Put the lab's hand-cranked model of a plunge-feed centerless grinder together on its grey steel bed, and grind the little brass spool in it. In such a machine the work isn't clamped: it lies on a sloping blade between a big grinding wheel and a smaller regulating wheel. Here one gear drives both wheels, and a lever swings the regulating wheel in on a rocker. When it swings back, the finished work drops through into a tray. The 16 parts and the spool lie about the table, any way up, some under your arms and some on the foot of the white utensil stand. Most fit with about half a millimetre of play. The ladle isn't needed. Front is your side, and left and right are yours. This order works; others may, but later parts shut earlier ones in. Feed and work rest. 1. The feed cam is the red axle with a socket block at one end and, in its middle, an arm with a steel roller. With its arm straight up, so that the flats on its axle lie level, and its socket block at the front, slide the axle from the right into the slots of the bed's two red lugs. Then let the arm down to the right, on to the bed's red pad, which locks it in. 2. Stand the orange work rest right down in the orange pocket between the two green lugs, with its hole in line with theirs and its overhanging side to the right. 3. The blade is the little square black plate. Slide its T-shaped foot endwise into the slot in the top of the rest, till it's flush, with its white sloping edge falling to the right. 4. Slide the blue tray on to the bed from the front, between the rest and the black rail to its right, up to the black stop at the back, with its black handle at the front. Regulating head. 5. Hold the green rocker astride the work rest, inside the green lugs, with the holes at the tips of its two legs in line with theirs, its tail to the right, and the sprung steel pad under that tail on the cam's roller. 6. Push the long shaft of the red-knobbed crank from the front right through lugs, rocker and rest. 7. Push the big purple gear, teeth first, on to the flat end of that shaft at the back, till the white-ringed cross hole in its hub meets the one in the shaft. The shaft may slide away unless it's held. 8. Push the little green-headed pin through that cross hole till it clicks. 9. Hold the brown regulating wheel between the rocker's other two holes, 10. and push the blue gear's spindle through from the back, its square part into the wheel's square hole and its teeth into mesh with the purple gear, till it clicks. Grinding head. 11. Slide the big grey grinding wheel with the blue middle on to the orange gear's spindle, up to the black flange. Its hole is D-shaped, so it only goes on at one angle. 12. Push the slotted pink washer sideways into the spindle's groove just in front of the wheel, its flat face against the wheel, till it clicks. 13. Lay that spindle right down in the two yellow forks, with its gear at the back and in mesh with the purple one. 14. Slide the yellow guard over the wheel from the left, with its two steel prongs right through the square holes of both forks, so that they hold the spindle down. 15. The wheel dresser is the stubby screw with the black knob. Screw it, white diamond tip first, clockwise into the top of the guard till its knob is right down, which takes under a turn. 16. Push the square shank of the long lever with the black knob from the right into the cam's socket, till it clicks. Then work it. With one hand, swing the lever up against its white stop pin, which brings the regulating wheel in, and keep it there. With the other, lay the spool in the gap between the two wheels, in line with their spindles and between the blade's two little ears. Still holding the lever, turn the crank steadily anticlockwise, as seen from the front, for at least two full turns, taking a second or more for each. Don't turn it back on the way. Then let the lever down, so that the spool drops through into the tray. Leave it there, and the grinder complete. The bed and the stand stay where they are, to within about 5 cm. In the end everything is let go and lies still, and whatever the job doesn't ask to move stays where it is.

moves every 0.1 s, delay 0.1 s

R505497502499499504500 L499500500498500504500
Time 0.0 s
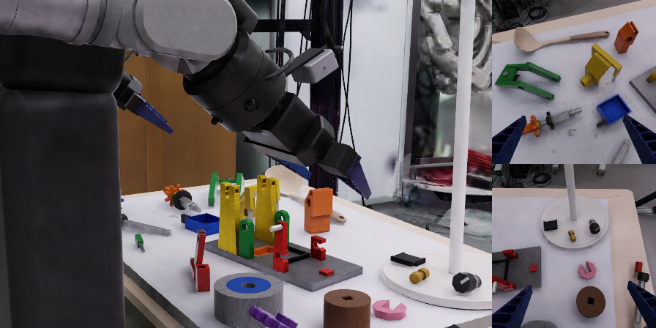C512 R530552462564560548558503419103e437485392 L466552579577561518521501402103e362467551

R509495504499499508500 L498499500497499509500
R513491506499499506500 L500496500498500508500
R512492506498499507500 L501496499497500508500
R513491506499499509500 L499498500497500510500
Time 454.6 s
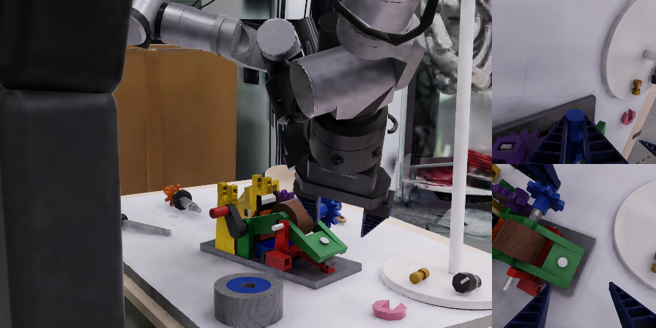C512 R534574491506574567594518472064e529474396 L537578528536586463561448440018e453496566

L498500497496500497490
L498499498497499497490
L498499497497500498490
L497499496
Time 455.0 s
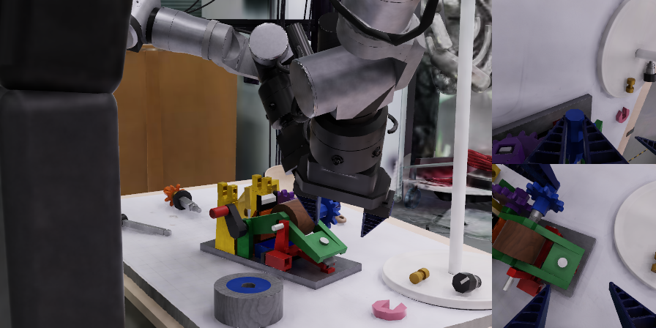C512 R534574491506574567594518472064e529474396 L537578527539582458559443442018e450497566

L498499497
L498499497
L498500497
L498500497
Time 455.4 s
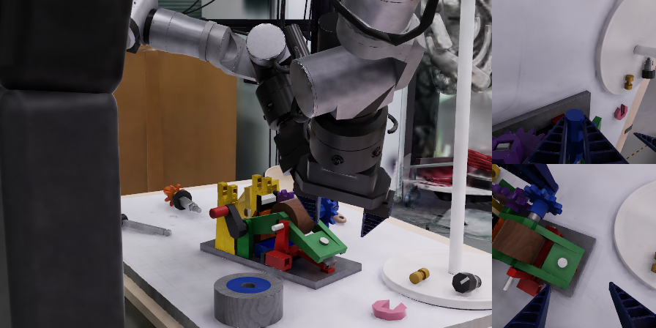C512 R534574491506574567594518472064e529474396 L536578527539582458559443443018e449498567

L497500496
L497500496
L497500497
L499500498
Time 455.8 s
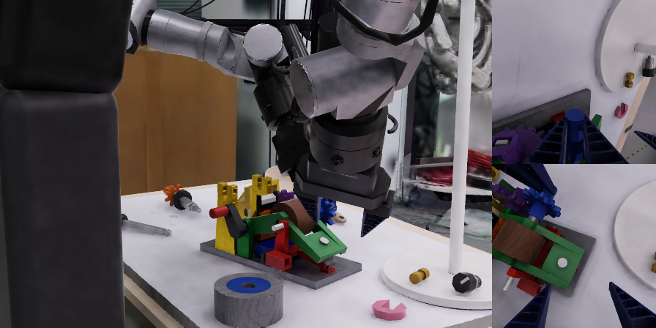C512 R534574491506574567594518472064e529474396 L535578526539582458559443443018e448498567

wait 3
L499500498
L499500498
L498500497
L497500496
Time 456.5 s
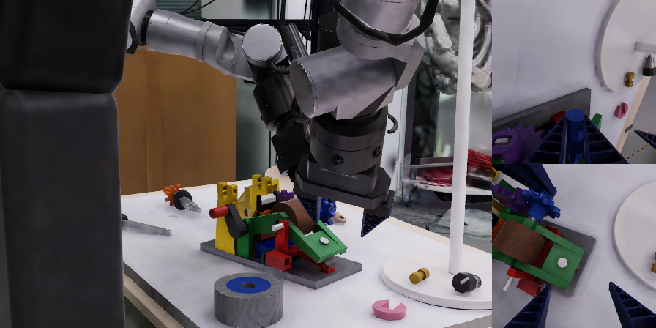C512 R534574491506574567594518472064e529474396 L535578525539582458559443443018e448498567

L496500495
L495500495
L496500496
L497500497
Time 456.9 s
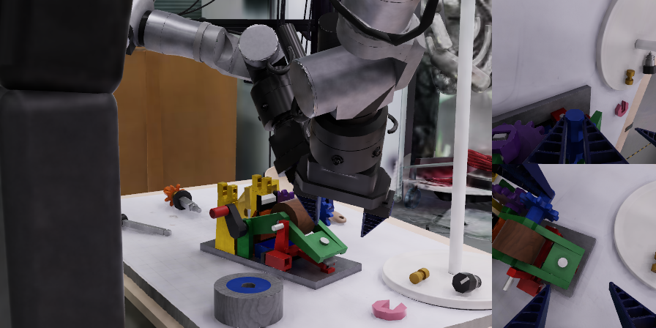C512 R534574491506574567594518472064e529474396 L534577524540582458559443443018e447499567

L498501497
L498501497
L498501497
L498501497
L498501497
L498501497
L498501497
L498500497
L498500497
L498500498
L498500498
L498500498
R494500496496500501539 L499500498500500500519
R489501493493500501539 L499500499500500500519
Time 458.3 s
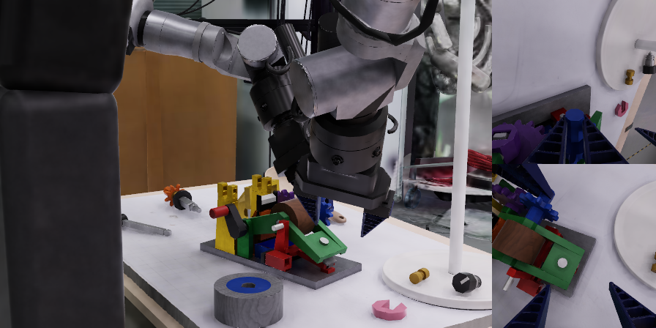C512 R534574490506575566594518471070e529474396 L534577524540582458559442443019e447499567

R487499493493500501526 L500500500500500500515
R492499495495500501507 L503499504
R493499496496500500500 L501494506
R493500494495500500500 L499489508
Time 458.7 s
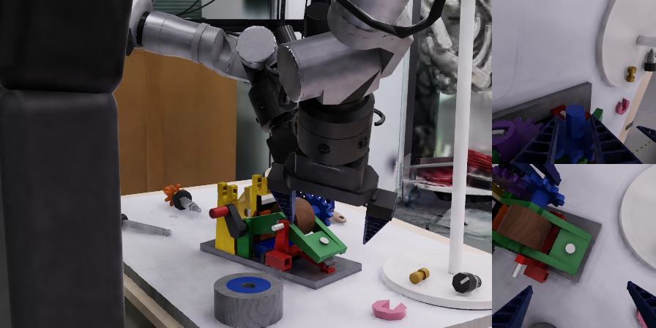C512 R530574488505580559594517469103e530473397 L533578523539582458559443443035e446499567

R490500494494499501500 L498486511
R491499495494499501500 L497486511
R490499496495499500500 L497486511
R490499496495500500500 L497486510
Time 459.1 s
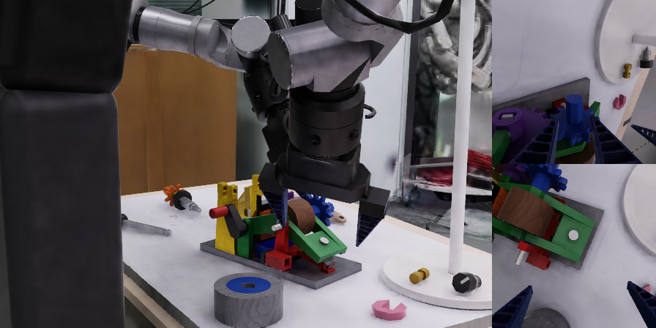C512 R526575485505586551594514468103e531473398 L530573526539582458559443443035e444497571

R491500496495500501500 L499487513500497500500
R492499497496500501500 L501489515500495501500
R493499497496499500500 L501490517501495501500
R492500496496499500500 L501489516501496501500
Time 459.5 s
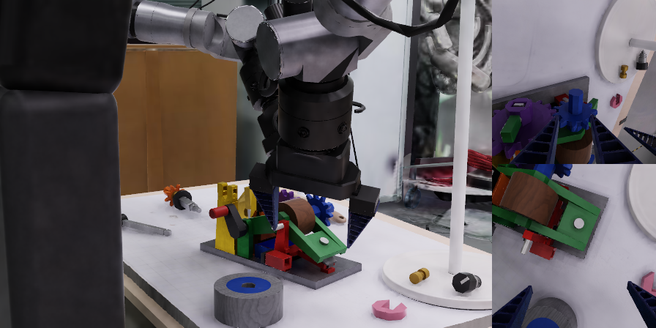C512 R523575483504589546593513467103e531474399 L529569529539582459562443446035e441496573

R492500496496500500500 L501489517501496500500
R492500496496500501500 L501489516501495500500
R492499497496499501500 L501489516501495501500
R494499497496499500500 L501491514501496501500
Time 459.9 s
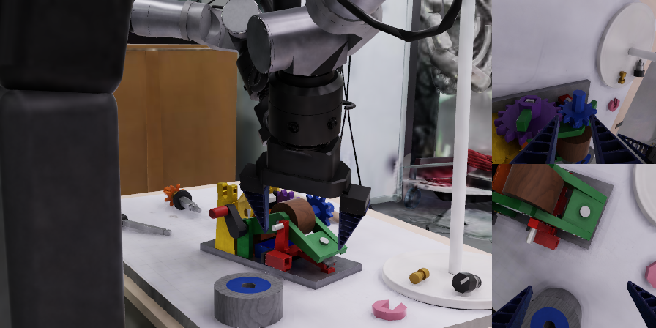C512 R520575481503591541593512466103e531475401 L528566534540583461566445450035e439494576

R493499497496500500500 L502492516500496500500
R493500496496500500500 L503492517500496500500
R492500496496500501500 L502493520501496501500
R492500496496500501500 L502494519501495501500
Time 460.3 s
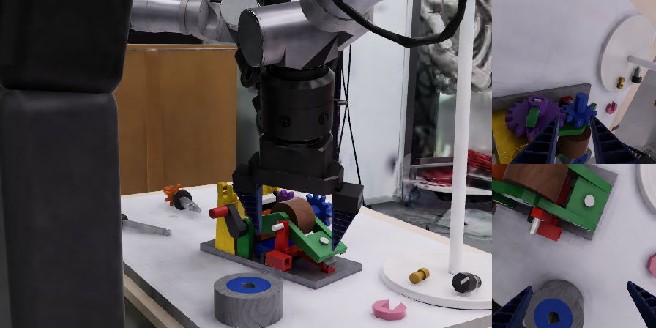C512 R518575479503594535593510465103e532476403 L528563538540584463570446453035e438492578

R493499497496499500500 L503493520501495500500
R493499496496499500500 L502493519501496500500
R493500496496500501500e498506504 L501493519501495501500
R493500496496500501500e498506503 L502494517501495501500
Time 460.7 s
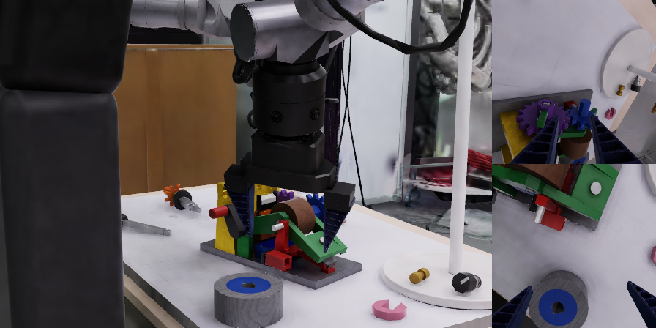C512 R515575477503596528593508464103e532477405 L527561545541585466574448458035e436490580

R493500497496500500500 L499495517501496501500
R492500497496500500500 L496495517500496501500
R492500497496499501500 L495496518500495500500
R493500496496499501500 L495496518501495500500
